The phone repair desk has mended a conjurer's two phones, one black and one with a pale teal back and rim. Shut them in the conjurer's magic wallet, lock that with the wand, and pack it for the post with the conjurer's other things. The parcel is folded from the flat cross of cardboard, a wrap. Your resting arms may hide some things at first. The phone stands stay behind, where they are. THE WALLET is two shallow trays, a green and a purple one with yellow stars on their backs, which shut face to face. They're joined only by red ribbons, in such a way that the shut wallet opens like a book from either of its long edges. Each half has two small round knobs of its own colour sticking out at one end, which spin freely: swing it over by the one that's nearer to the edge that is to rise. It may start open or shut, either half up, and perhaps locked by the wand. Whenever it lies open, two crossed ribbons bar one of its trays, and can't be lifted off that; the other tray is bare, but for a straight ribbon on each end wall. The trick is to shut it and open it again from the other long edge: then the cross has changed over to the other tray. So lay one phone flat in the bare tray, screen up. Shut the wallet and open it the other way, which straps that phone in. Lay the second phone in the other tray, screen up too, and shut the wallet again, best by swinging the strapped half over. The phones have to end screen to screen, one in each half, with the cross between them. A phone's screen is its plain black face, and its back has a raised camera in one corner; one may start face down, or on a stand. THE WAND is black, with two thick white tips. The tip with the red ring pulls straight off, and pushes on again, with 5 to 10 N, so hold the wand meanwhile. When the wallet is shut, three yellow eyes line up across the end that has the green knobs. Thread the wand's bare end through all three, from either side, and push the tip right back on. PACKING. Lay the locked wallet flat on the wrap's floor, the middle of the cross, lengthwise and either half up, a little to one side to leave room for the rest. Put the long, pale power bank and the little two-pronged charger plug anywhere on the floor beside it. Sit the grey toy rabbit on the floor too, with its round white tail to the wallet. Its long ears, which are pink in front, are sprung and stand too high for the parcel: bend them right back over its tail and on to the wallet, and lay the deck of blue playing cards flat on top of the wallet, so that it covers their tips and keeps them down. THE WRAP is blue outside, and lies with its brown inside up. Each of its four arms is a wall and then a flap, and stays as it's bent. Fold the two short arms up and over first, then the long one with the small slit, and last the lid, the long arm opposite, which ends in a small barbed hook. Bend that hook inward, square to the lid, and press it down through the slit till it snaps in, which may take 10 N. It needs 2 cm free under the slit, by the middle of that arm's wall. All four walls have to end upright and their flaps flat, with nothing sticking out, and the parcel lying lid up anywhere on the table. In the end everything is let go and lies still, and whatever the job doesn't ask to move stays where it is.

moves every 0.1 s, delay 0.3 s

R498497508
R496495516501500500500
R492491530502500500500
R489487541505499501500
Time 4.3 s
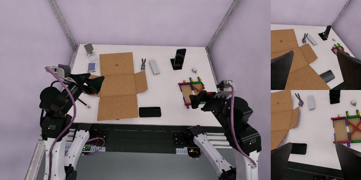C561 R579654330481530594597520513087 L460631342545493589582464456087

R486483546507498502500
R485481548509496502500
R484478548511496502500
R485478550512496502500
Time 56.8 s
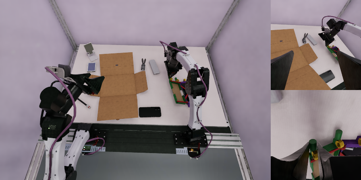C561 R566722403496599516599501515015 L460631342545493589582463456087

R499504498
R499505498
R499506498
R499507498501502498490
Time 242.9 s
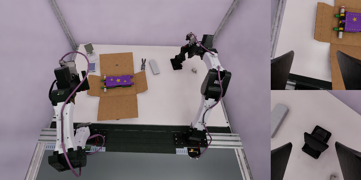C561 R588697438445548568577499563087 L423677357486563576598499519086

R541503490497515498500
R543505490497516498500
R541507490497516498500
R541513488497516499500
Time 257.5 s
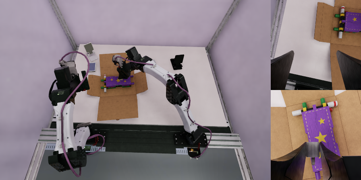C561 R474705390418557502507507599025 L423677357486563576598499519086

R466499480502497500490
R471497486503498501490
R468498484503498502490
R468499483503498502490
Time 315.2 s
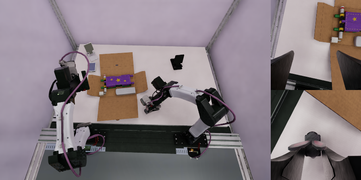C561 R522723335434566465453499588030 L423677357485563576598499519086

R498507495497500502490
R498511496497500502490
R497512497497500502490
R495509499497500503490
R495510499497500502490
R496511498497500502490
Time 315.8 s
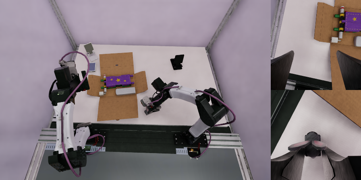C561 R523724334434566465452500588030 L423677357485563576598499519086

R496512497496500502490
R496510497496500502490
R496509498496500502490
R496508498496500502490
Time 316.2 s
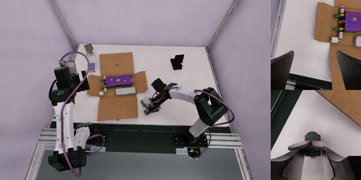C561 R523726335434566465452498588030 L423677357485563576598499519086

R496507497496500502490
R497506497496500502490
R497504497496500502490
R497504496496500501490
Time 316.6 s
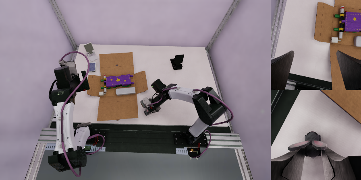C561 R522728335433566465452498588030 L423677357485563576598499519086

R498504496496500501490
R498504496496500501490
R498504496496500501490
R498504496496500501490
R498504496496500501490
R498504497496500501490
R499504497497500500490
R500503498
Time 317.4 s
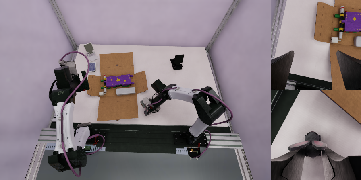C561 R522728335433565465452498588030 L423677357485563576598499519086

R501503499
R501503499
R501503499
R501503499
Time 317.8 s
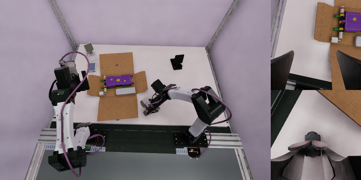C561 R521729334432564464452499588030 L423677357485563576598499519086

R501503499
R501503499
R501503499498500499514
R501503499498500499513
R501503499498500499513
hold
R500497501
R500497501
R500497501
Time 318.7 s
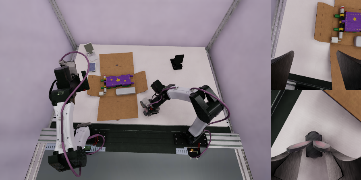C561 R522730334433564462452501588042 L423677357485563576598499519086

R500494500
R500492501
R500484501
R499476503
R499465506503502501500 L503492502501501500500
R500458509503503501500 L506484504501503500500
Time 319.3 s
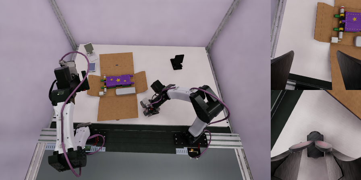C561 R522730333433564462452503588042 L423677357485563576598499519086

R505460512503506499500 L513471508502506500500
R511467514502509497500 L518459511503508500500
R515476514501511495500 L519461511501508499500
R519483517501514493505 L524468510499510499500
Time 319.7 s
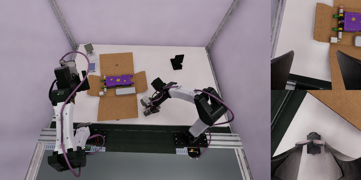C561 R522724333433564462452501588042 L423677358486563576598499518086

R520485521502517492505 L529474509497511499500
R522487525503519491500 L534476510497513499500
R523486526504520491500 L538480510496514499500
R523487526505520491500 L540484509496514498500
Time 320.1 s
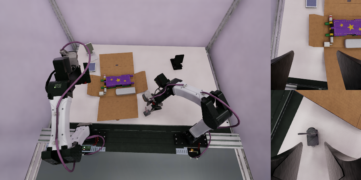C561 R524716337430564468460502592045 L430663363494560580600500508086

R524487526505520492500 L543489508495514499500
R518489522505515493500 L529491502497509499500
R519490521504516493506 L529493501497509499500
R520490521504516493506 L532497500496509499500
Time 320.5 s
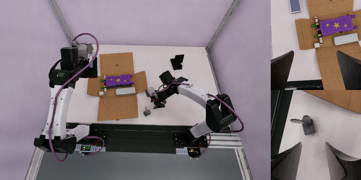C561 R529713341430568478474504596046 L441659368506563578600500492086

R523487523504519493500 L541497501496512499500
R520488521505516494500 L533498501497510499500
R520487520505516494500 L531501498496509500500
R520487520505517494500 L532502496496509500500
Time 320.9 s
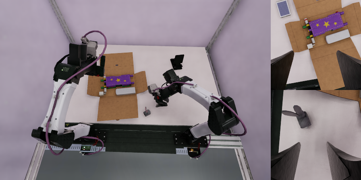C561 R535711345431571488488505599052 L453657370517565574597499477086

R524486523505519494500 L542503496496512500500
R520487520505516495500 L533503496497510499500
R521487519505516495506 L530505495496508500500
R522486519505517495506 L531506493497509500500
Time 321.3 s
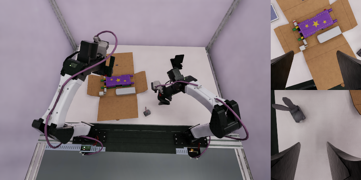C561 R539709348432573496500505600052 L463658370524568569595499467086

R525484521505520494500 L540508491496511500500
R521486519505517495500 L532507492497509500500
R521486518505517495500 L530508493497508500500
R523486517505518495500 L531508492498508500500
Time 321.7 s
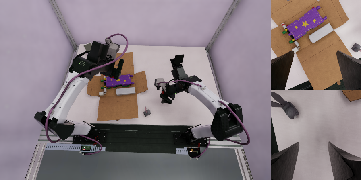C561 R545707351434575507515504599057 L476661368533571562589499454086

R526484519505520495500 L538512489498510500500
R522485517505517495500 L532510492498508500500
R522486516505517495506 L530513492498507500500
R523485516505518496506 L529517490497507501500
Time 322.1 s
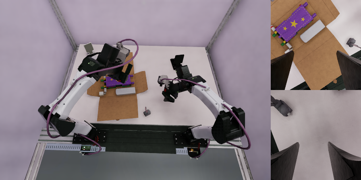C561 R550705354438577516528504596057 L485665365538575555583499444086

R528484517506521496500 L534522486497509501500
R523485516506517496500 L528521487497507501500
R523485515506517496500 L526525487496507502500
R524486514505518496500 L526526486496507502500
